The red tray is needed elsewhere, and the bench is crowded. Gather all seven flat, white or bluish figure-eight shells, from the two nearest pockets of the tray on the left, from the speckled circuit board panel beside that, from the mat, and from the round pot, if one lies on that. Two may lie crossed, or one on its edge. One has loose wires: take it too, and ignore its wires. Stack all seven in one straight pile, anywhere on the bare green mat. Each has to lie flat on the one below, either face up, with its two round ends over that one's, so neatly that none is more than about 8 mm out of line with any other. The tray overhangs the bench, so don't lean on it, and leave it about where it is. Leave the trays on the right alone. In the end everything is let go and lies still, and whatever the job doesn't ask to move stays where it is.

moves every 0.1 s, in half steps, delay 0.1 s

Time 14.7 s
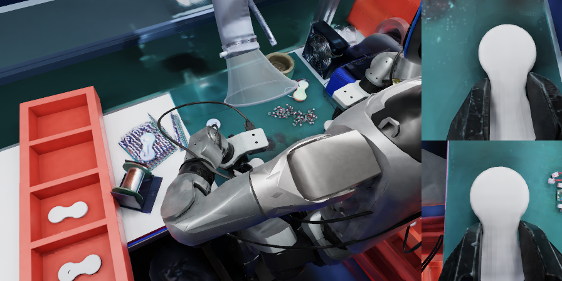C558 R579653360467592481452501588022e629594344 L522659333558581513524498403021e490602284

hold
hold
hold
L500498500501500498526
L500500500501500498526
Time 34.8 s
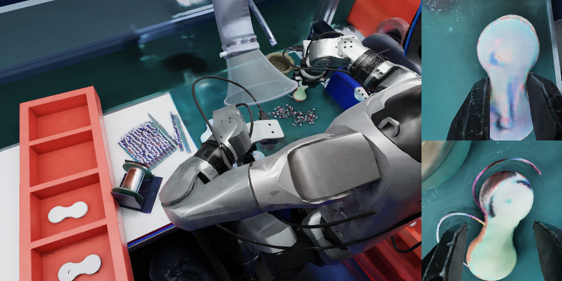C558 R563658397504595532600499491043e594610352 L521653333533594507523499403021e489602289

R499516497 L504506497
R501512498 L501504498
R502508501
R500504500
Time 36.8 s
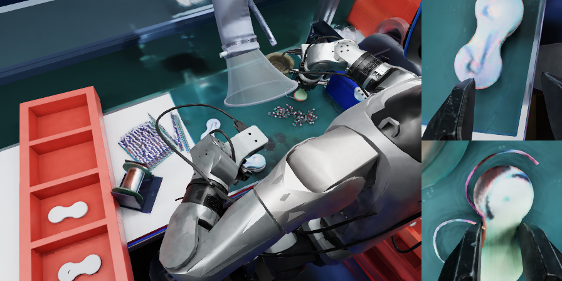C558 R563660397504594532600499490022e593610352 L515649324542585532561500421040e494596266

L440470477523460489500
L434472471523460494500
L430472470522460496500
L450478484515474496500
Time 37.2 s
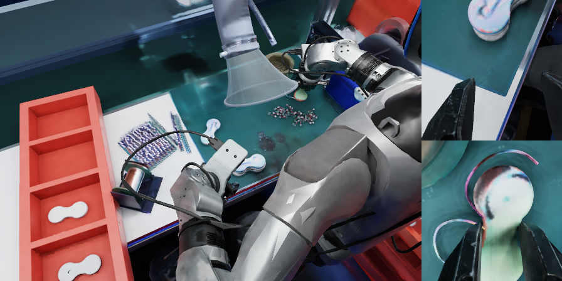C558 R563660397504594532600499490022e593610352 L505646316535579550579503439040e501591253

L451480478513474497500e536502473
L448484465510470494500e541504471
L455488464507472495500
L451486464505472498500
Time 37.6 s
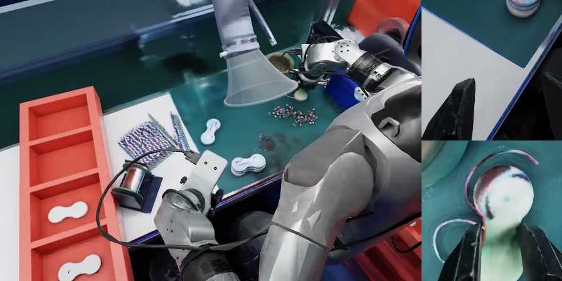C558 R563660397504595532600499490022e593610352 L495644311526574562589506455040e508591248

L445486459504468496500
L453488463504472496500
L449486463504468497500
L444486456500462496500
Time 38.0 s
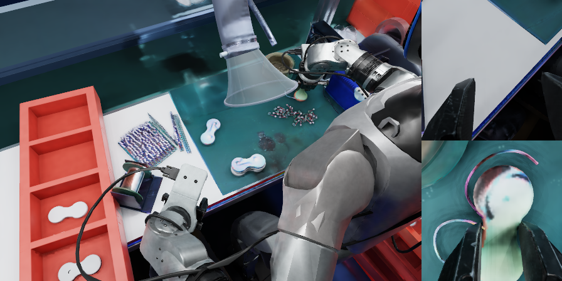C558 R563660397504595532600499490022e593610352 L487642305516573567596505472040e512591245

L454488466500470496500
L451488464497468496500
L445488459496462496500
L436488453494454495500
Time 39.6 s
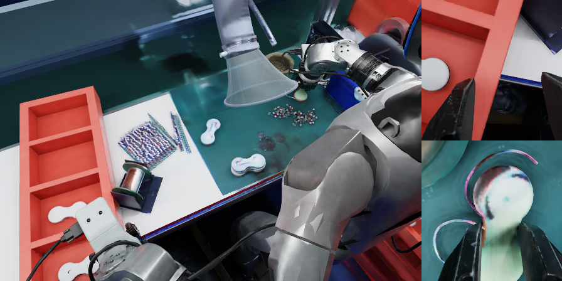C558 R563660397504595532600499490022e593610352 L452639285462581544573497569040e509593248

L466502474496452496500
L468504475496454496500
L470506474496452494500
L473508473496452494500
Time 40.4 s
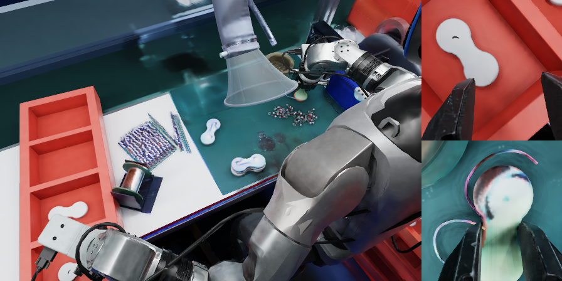C558 R563660397504595532600499490022e593610352 L440642279448584516523496597040e502604261

L479514476496456494500
L476514477496456496500
L477514475494456495500
R500490500 L478514473493456496500e482502531
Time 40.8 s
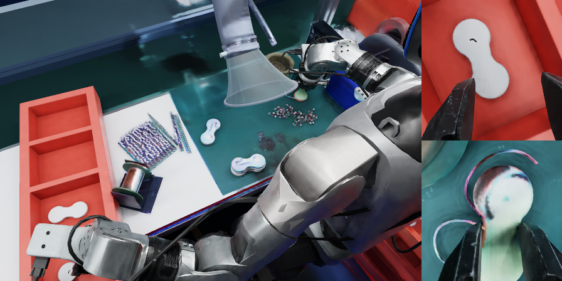C558 R563660397505595532600499490022e593610352 L436645277448586501496497600040e499607269

R500480500 L479512476493460496500e484496523
R499478502 L482508487496472498500
R498478504 L482500496499480502500
R498480504 L483496494496486503500
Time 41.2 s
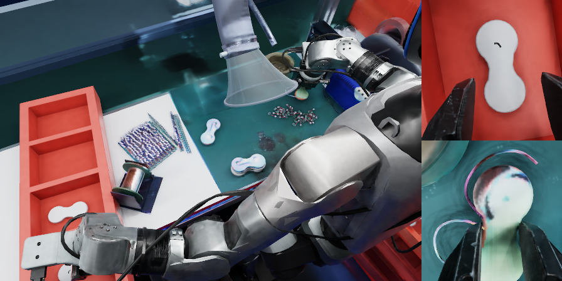C558 R564658396505595532599498490022e593610352 L434648275452587490479499598040e496608273

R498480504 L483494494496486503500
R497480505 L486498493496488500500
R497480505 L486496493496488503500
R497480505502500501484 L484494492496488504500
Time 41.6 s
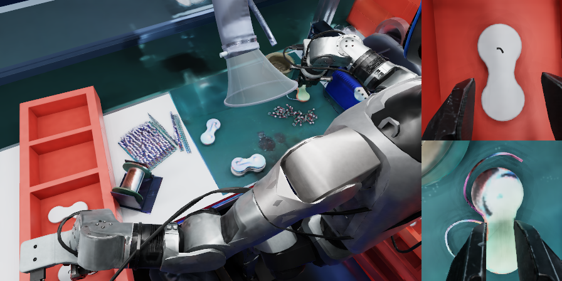C558 R564656396505595531599498490000e594610352 L433650274453587486470499595040e495607275

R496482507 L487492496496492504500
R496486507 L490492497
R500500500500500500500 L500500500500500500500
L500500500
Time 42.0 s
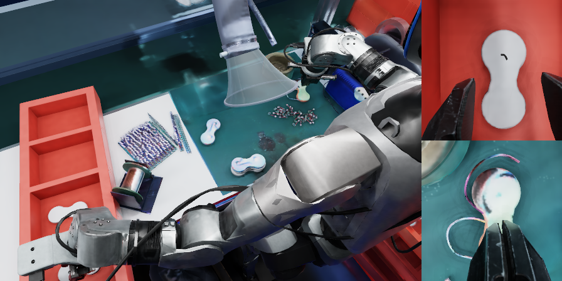C558 R564654396505595531599498490000e594610352 L433651274454588484465499594040e495607276

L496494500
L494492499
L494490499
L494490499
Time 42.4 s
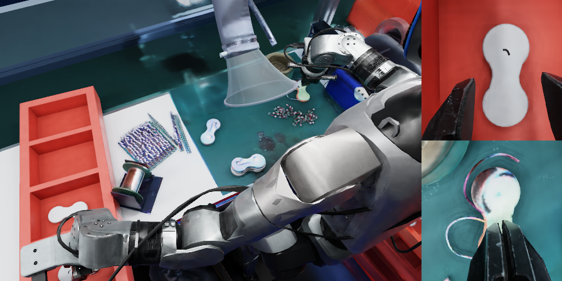C558 R564654396505595531599498490000e594610352 L433651274455588484465499594040e495607276

L494490499
L494490499
L495492502
L496494503
L497496501
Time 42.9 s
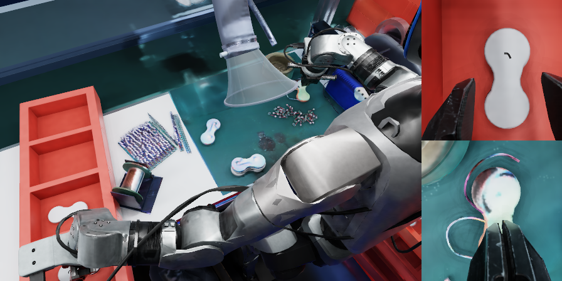C558 R564655396505595531599498490000e594610352 L432650274454587484466500594040e495607276

hold
hold
hold
R500498500500500500540
R500498500500500500540
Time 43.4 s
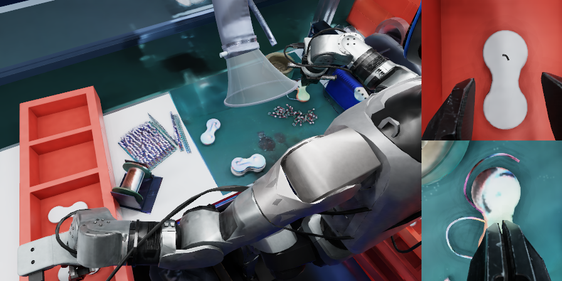C558 R564655396505595531599498490011e594610352 L432650274454587484466500594040e495607276

R500498500500500500533
R499498502500500500513
hold
hold
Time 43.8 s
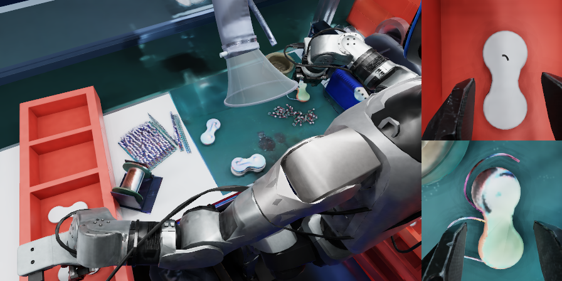C558 R564654396505595531599498490043e594610352 L432650274453587484466500594040e495607276

hold
hold
R500500500502496501500
R499500502504494500500
R499504502504492500500
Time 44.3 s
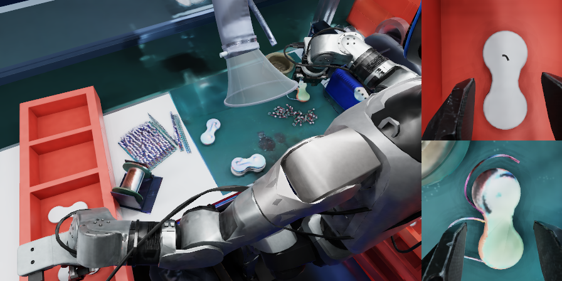C558 R563654396504595532600499491043e594610352 L432650274453587484466500594040e495607276

R502512501504490500500
R504520500503494499500 L496510500497500501500
R504524500 L494518499496500503500
R504524500 L491522496494500504500
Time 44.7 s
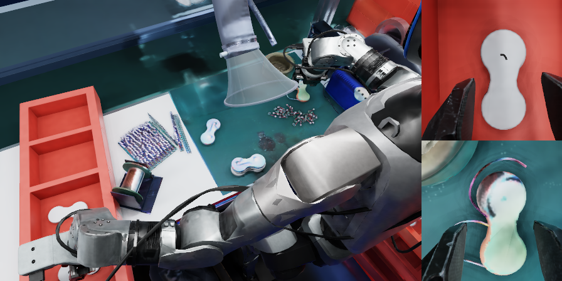C558 R563656397502594534600499495043e595610352 L431652274453587484467499594040e495607276

R504518497 L493514496496500504500
R504514497 L500518496
R502516496 L499514497
R503518495 L501518498
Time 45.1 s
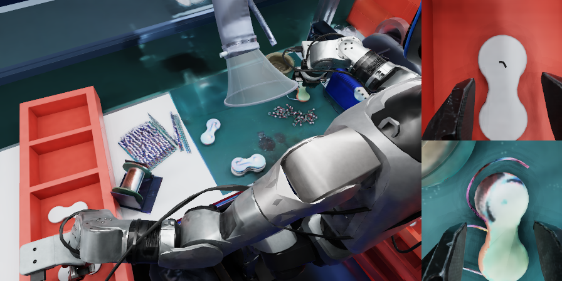C558 R563658397502594534600499495043e594610352 L430654274451586483467500594040e495607276

R504518496 L503520499
R504518497 L503520499
R504514497 L503516499
R504510497 L502510501
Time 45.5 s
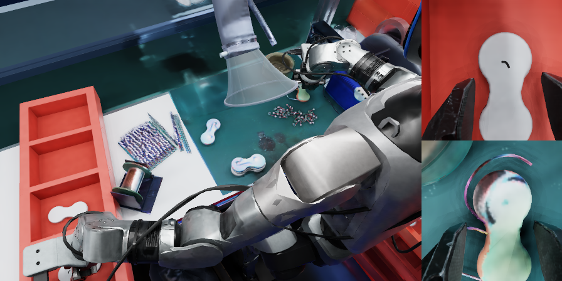C558 R564660397503594534600499495043e594610351 L431656274451586483467500594040e495607276

R502506496 L502506501
R502506496 L502506501
R502506496 L502506501
R502506496 L502504501
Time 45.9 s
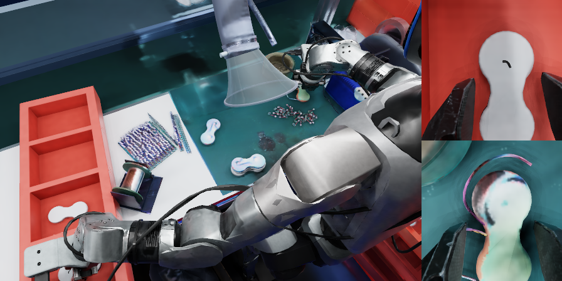C558 R563660397502594534600499495043e594610351 L431657273452586483467501594040e495608277

R502506496
R502506496
R503506495
R503506495
R503506495
R503506495
R503506495
R503506495
R503502495 L502504501
R503498495 L505510503501498498500
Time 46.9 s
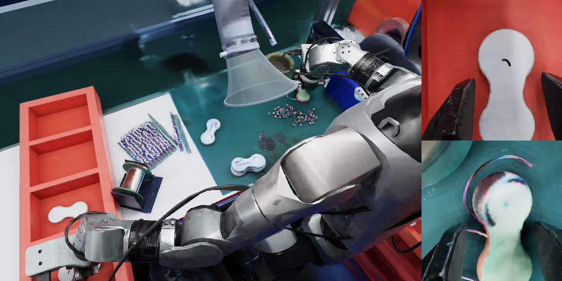C558 R563660397503594535600499495043e594610351 L431657274452586483467501594040e495608277

R502498496 L504508500
R502498496 L503504499
L502504496
L502502496
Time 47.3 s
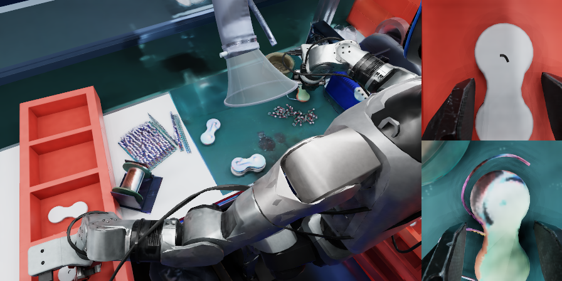C558 R564660397503594535600498495043e594610351 L432658274452586483466500594040e495608277

hold
hold
hold
hold
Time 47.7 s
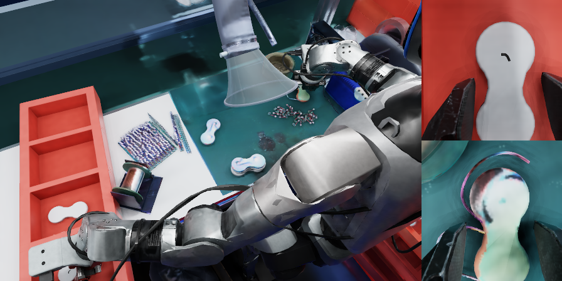C558 R564660396503594534600499495043e594610351 L432658274452586483466500594040e495608277

hold
hold
R499498502500500500460 L500500500500500500460
R500500500500500500460 L500500500500500500460
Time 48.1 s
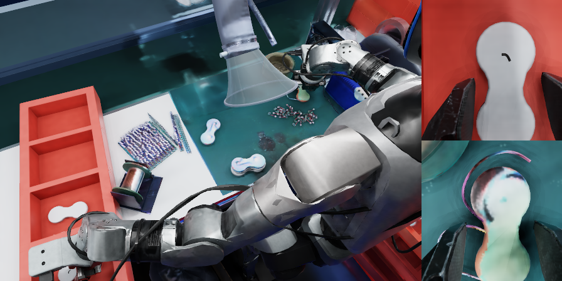C558 R564660396503594534600499495029e594610351 L432658274452586483466500594026e495608277

R500500500500500500471 L500500500500500500475
R499500502500500500479 L500500500500500500480
R499500502500500500479 L500500500500500500480
R500500500500500500479 L500500500500500500480
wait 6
R500472500 L500472500
R500444500 L500444500
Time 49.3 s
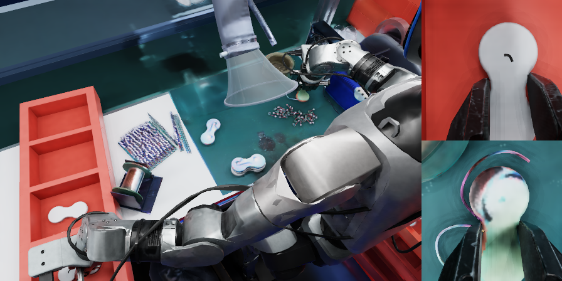C558 R564659396503594534600498495022e595610351 L432657273453586481465502594021e495608277

R497452501 L498450504
R497474501 L497472505
R497490501 L499492506
R498494504 L497494505
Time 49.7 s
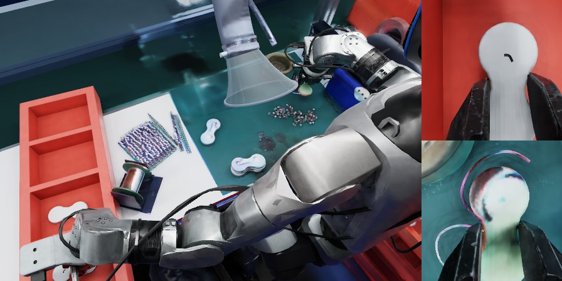C558 R564653396503594534600499495022e595610352 L432651273453586481465502594021e495608276

L497496505
L497498505
L497498505
L498498504
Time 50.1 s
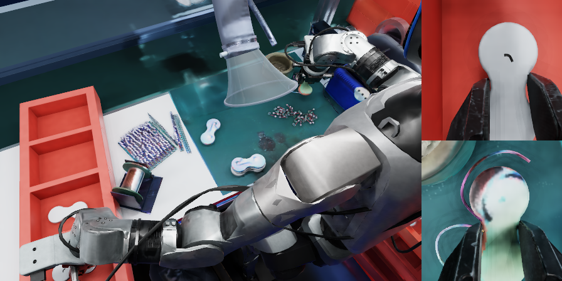C558 R564653397503594534600499495022e595610352 L432651273453586481466501594021e495608276

hold
hold
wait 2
L502488501499510502490
L501476503497518505490
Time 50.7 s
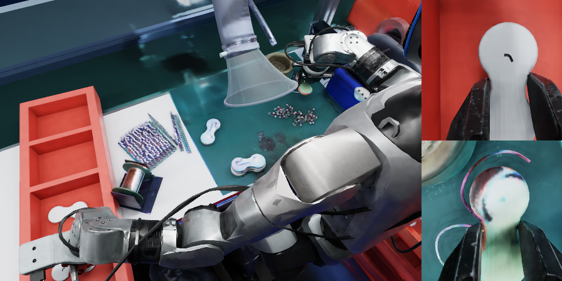C558 R564653397503594534600499495022e595610352 L432650274451586483468501595021e496608275

L508466506495532511490
L514460512494538513490
L526462520496544513490
L531464527497544514490
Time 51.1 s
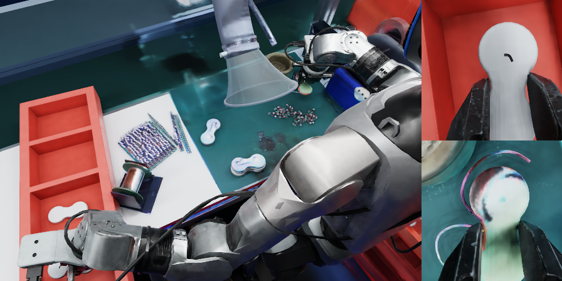C558 R564653397503594534600499495022e595610352 L434643275442581492491504599021e500609269

L541470530499544515490
L544472533501544516490
L549478536503544517490
L553482538503542517490
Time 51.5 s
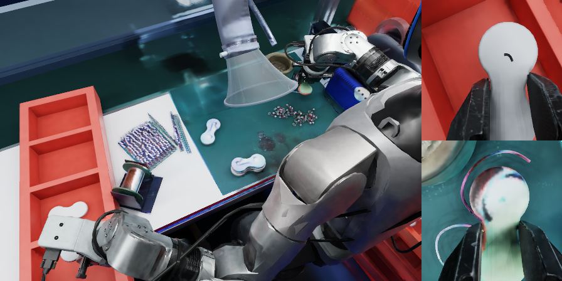C558 R564653397503594534600499495022e595610352 L443639280435575509518504598021e509610260

L557484542505542516490
L557484542505542516490e560484452
L560488541505542516490
L560490541507540517490
